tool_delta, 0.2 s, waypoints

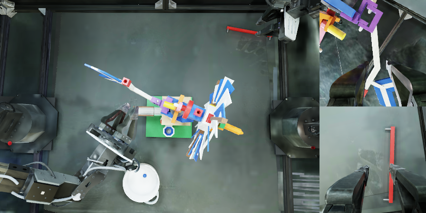R 313 612 311, -50 87 4, 16 5 99, 29. L -81 483 41, 52 21 83, -76 57 33, 25. Camera 694, -2 100 9, 100 2 0

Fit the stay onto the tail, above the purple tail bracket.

R477524508500500500499 L499500499
